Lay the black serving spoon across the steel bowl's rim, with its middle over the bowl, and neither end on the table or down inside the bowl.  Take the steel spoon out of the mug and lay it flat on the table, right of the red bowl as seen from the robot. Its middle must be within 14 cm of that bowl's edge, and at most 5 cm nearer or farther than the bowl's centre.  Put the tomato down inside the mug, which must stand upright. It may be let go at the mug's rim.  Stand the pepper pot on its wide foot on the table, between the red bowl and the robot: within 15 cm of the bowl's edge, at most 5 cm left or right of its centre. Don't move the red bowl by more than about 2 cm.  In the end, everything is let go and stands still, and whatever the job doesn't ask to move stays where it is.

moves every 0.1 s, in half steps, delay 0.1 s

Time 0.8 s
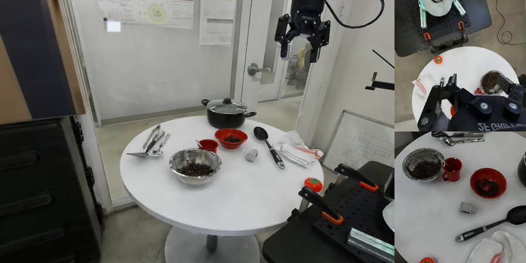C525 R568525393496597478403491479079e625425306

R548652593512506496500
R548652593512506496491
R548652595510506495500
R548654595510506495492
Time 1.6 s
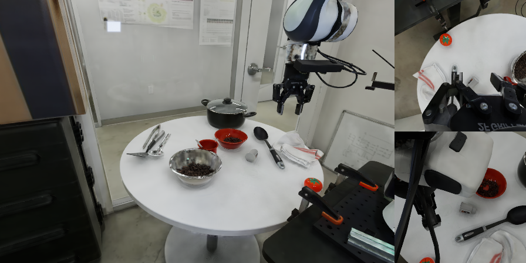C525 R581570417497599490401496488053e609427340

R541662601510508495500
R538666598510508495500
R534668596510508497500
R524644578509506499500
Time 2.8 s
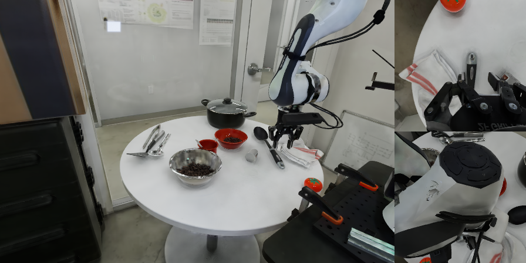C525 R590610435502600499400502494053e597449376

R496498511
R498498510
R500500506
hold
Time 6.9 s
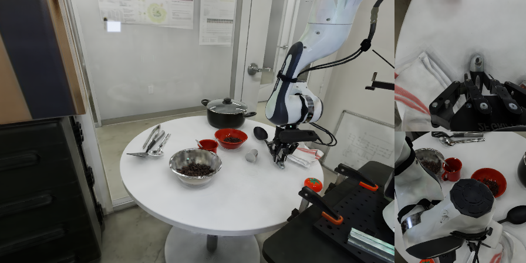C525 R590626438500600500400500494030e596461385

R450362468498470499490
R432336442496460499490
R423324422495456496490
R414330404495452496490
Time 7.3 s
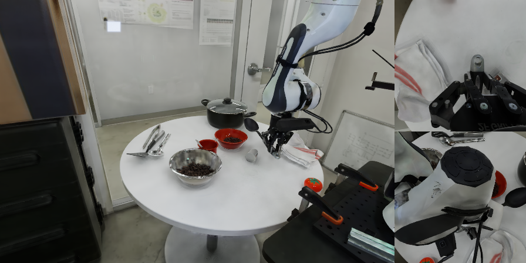C525 R579609436498600501402498478030e595451376

R412344394498452495490
R406364386498452495490
R401382382498452495490
R394404379498454495490
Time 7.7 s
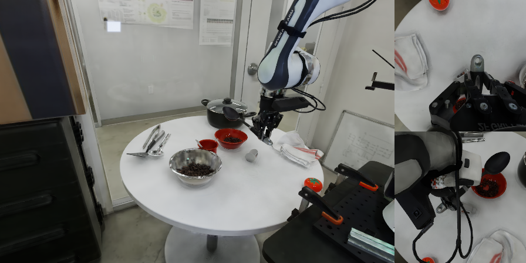C525 R561590424498600500411498455030e595437359

R387420381500454496490
R382446381500456496490
R380468382500456494490
R382508387500466494490
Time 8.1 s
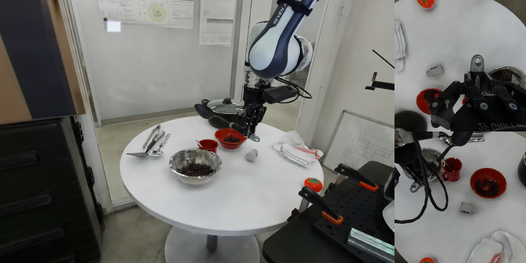C525 R540580407497600500425498434030e593432348

R386538395500474494490
R413590425500488494490
R433634458501496496490
R464642488
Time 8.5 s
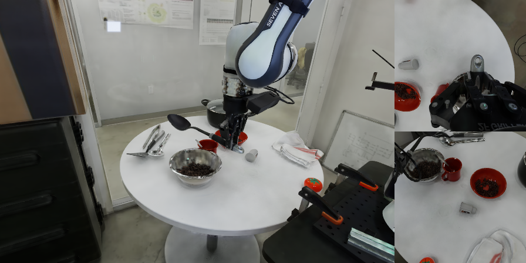C525 R525587392498600499434498425030e586435348

R484634509
R495600519502504494490
R496566522504502495490
R492534516505502498490
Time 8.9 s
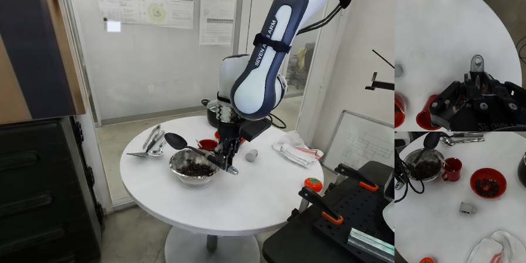C525 R525604392499600497434498425030e577444356

R491514512
R493504506
R496502505
R499502504
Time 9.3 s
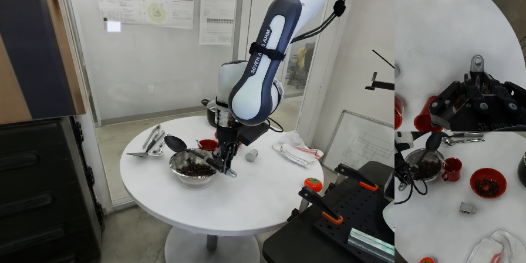C525 R524605393499600498434498425030e575446358

R499502504503502497490
hold
hold
hold
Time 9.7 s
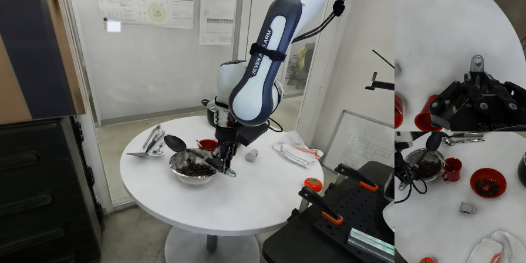C525 R523605393500600499433499425030e574446357

R502502501
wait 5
R503514497
R507526494
R507524494
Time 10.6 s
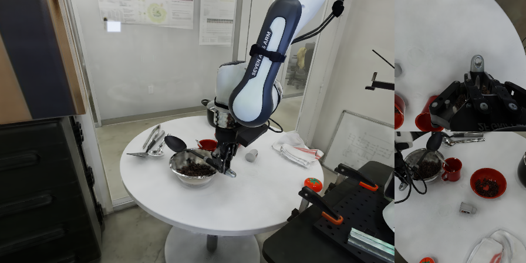C525 R524606393500600499433500426030e573447358

R503518497
R501512498
R501506498
R501506498
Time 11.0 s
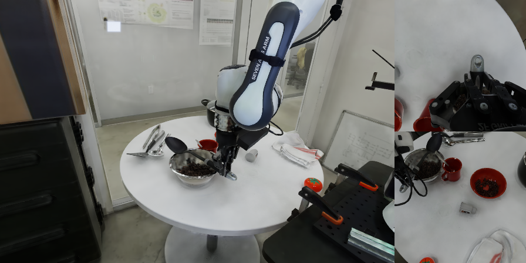C525 R524608393500600499433500426030e572448358

R501504498
R501504498502500501531
R501502498500500500531
R501500498500500500530
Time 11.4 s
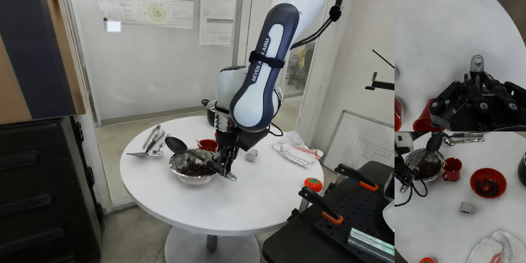C525 R524609393500600499433500426038e572448358

R500498500500500500522
R500496500500500500513
hold
hold
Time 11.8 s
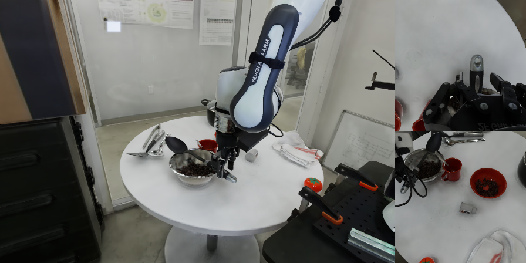C525 R524609392500600499433500426060e572448358

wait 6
R499474504498506499500
R498450506496512500500
R491430529482538497500
R488416549468560494500
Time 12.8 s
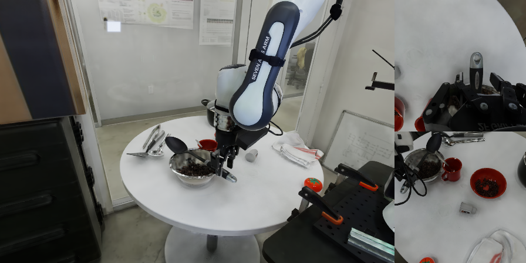C525 R523606394500600499429499430060e574447359

R479418578457578495500
R470428596454586498500
R460446600451592499495
R452462599449592500495
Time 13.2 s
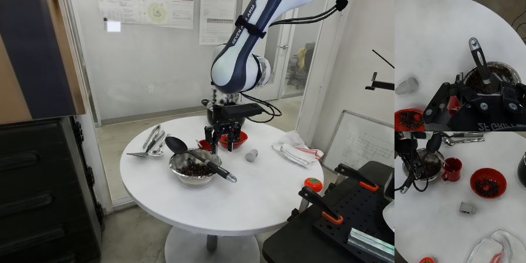C525 R522592408499598481406492466059e580445362

R441482600447594499489
R435496604444594500493
R431508609444592500500
R430514613446592501500
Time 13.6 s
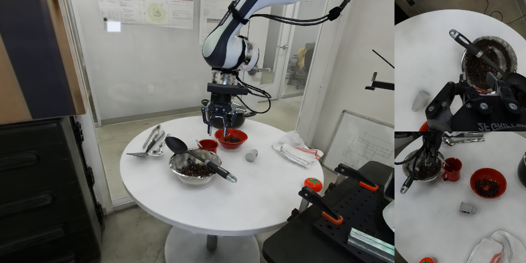C525 R517586423486592462402491516048e582452371

R434526591454576502500
R439536567461562502500
R447534538471542504500
R456528522477530504500
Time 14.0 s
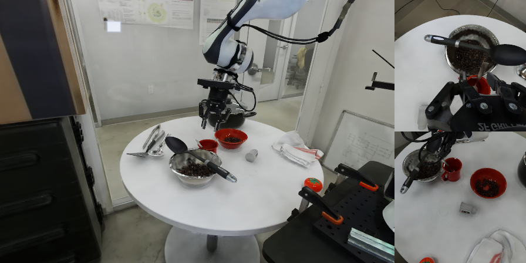C525 R511589436472585455413498550048e582463381

R467516509483518506500
R473506503487510506500
R480500501489506507500
R484498498491504507500
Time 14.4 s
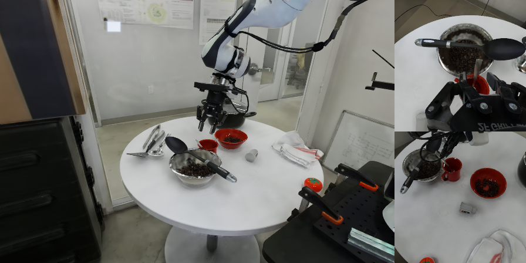C525 R509591437470584454417501555048e581468383

R484498496491504507500
R485500494491504507500
R488502498493502506500
R494504500494500504500
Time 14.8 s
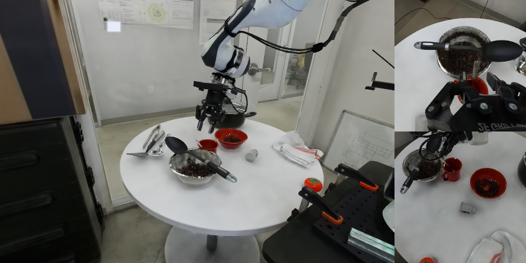C525 R508591437468582452418501557048e581469384

R496502500
hold
hold
R498498499
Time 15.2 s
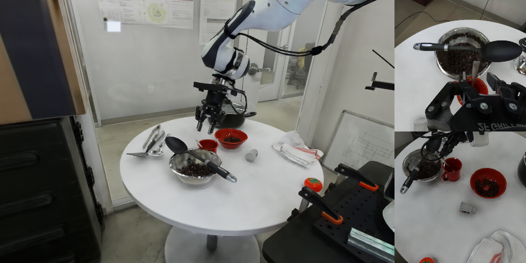C525 R507592437467581451418501557048e581470384

R499498497
hold
hold
hold
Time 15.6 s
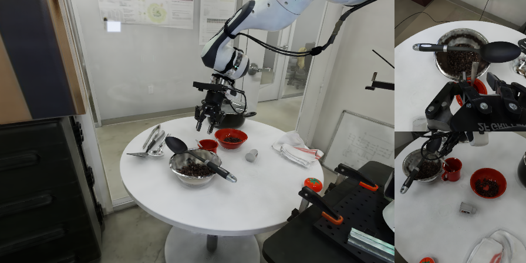C525 R507591437467580451418501557048e581470385

hold
hold
hold
hold
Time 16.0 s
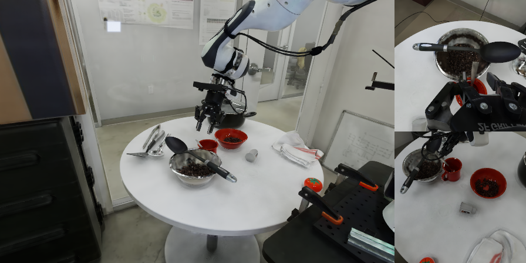C525 R507591437467580451417500556048e581471385

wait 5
R490524486
R478548473
R471566468
R466576470
R470568478
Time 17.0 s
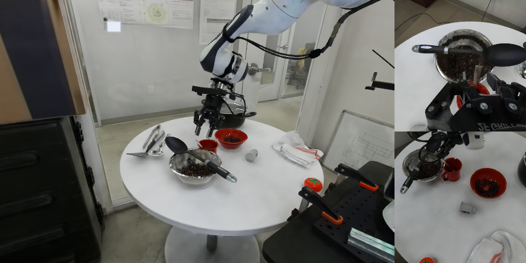C525 R505597432468580449417502555048e579473385

R473556486506502500500
R480534497506502500500
R485518505506502502500
R488508508506504502500
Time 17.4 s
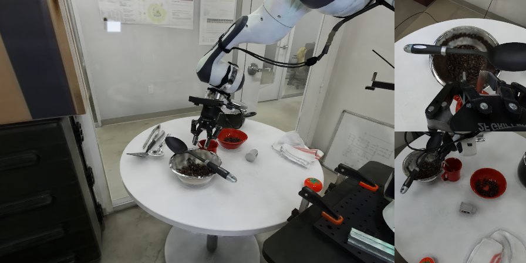C525 R503604429468580449416502555048e577476386

R489504511506504502500
R490504509506504500500
R492504510506502500500
R493504506504502500460
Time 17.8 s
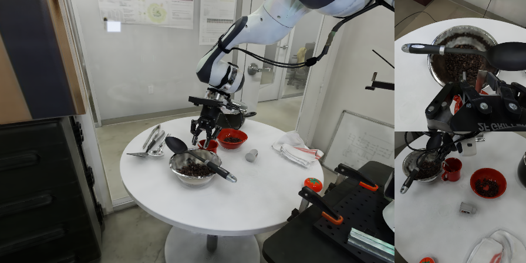C525 R502604430467580450417501556048e577476385

R495504502503502499460
R498504499503500499460
R503504499501500498466
R504502500501500498475
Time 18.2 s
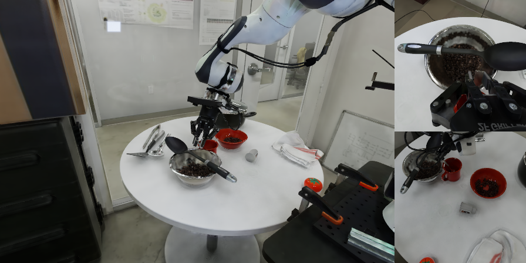C525 R501604430467581451417500556016e577476385

R506502502500500500484
R506502502500500500484
R506502500500500500484
R504502500
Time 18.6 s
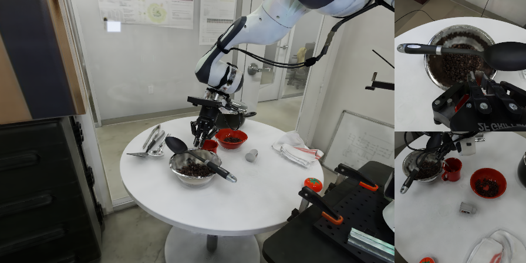C525 R501604430466581451418500557016e577476385

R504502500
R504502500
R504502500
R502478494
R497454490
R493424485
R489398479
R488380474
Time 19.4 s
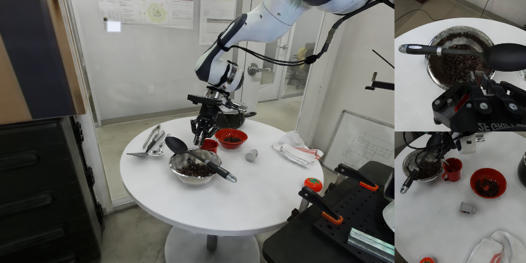C525 R500600430466581452417498556016e577472383

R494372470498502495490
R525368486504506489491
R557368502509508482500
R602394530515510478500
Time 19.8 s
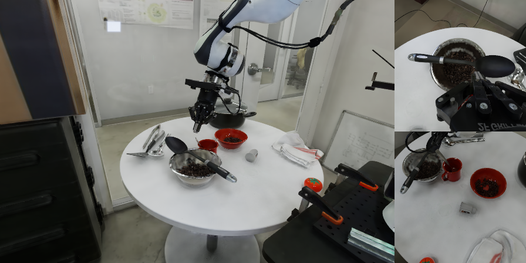C525 R500584431467583456418497557000e579463379

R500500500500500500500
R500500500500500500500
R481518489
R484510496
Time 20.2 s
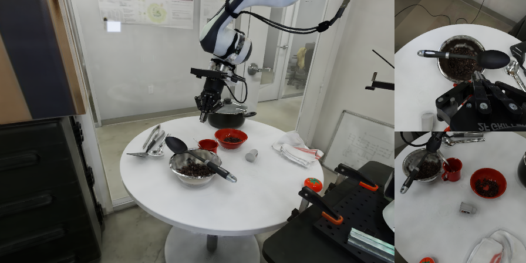C525 R505580433469585459418498558000e581457375

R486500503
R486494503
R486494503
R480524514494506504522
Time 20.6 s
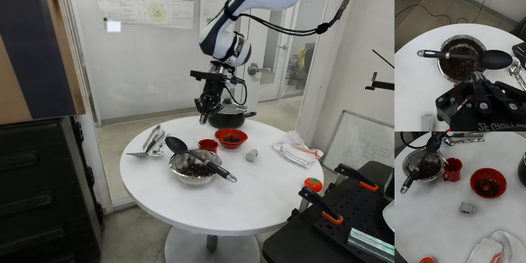C525 R505580433469585459418498557000e580458376

R478554526492512505522
R478578530487518506540
R476594529485522507535
R476580523485520505526
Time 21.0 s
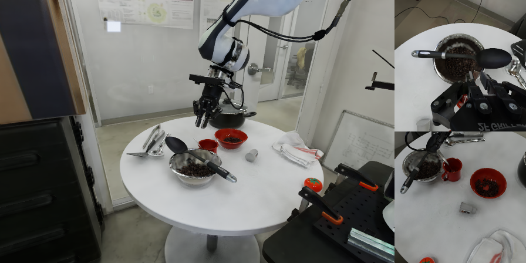C525 R503588435465583458421498562031e579463379

R476560519489516507516
R479530516492510504507
R482508513495508502500
R485496511497506503500
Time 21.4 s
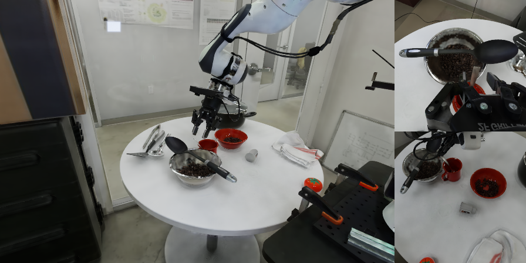C525 R502596436462581456424499565048e578470383

R489492507495506502500
R490494505496506500500
R493496502496506500500
R496498500496504500500
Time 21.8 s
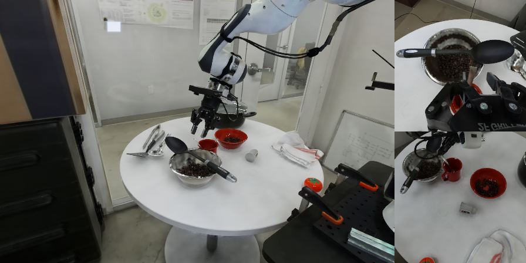C525 R501595437461581457425498566048e578471384

hold
hold
hold
hold
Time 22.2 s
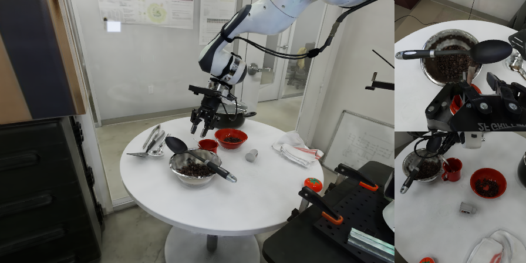C525 R500595437460581457426499567048e579471384

hold
hold
hold
hold
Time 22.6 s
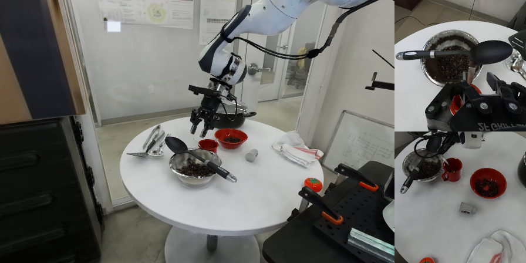C525 R500595437460580456426499567048e579472384

hold
R503514493500506500500
R504530484499512497500
R503540480499512497500
R501548479501512496500
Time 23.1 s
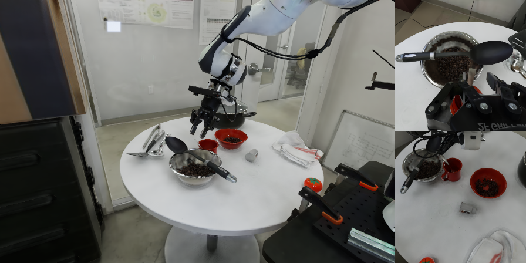C525 R500597436458579456428501569048e579472384

R498544482503510497500
R495538485503508497500
R496530488505506498500
R496524492505504498500
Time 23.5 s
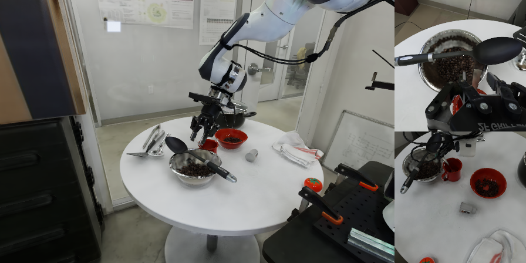C525 R499602433457579456430502572048e578474385

R498516495505504498500
R499512497505502498500
R501508498507502498500
R503508499507502498500
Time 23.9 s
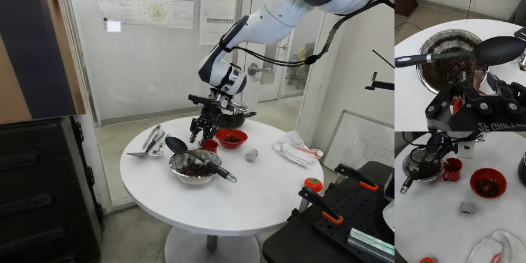C525 R499603433457579456431502572048e578475385

R503508499507502498500
R503508499505502498500
R503506497505500498460
R501502496505500498460
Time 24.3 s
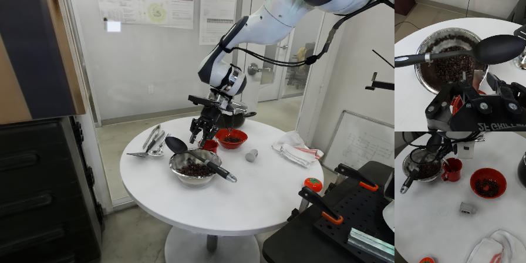C525 R499605433456579458432501573044e577475385

R503498497503500499460
R503496497503500499466
R506492500500500500476
R506492500500500500484
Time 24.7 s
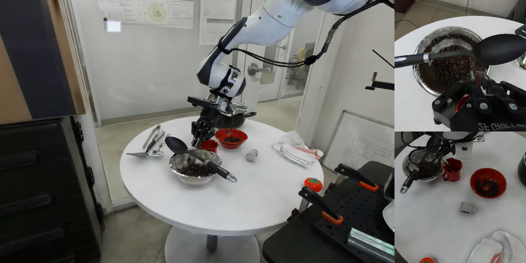C525 R498605432457580459432501573016e577474385

R506492502500498500484
R506494500500498500484
R504498500
hold
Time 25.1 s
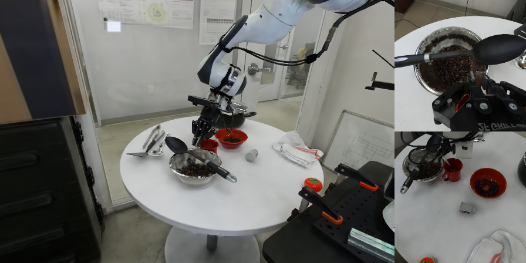C525 R499604433457580459432501573016e577474384

hold
hold
R496476494
R490450492
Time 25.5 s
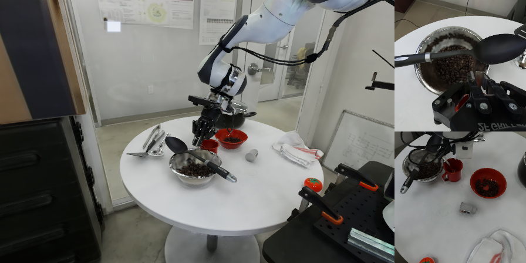C525 R499604433457580459432501573016e577472384

R486422486
R485404484
R487394482
R492392482
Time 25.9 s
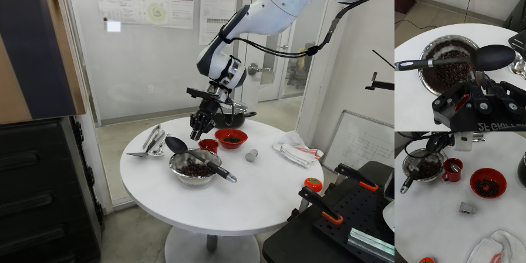C525 R496593432456580459430498572016e578467381

R525388503501504492490
R555384523505504487490
R601406555512504479490
R634430576517504472490
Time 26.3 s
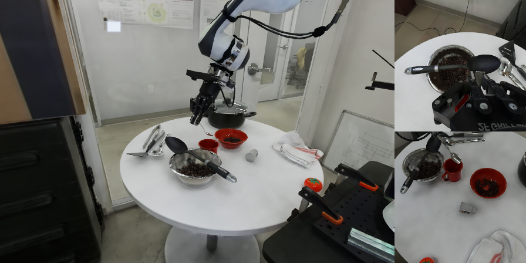C525 R501576436458582462431498572016e582457376

R652466589518504468490
R657494593520502469490
R654520596520502469490
R649534599520502469490
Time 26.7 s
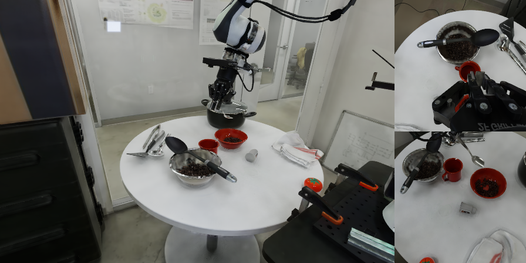C525 R524571450469591472431499573016e586452374

R645548604522500470490
R640558610526500471490
R634576615526498471490
R630590615526496471490
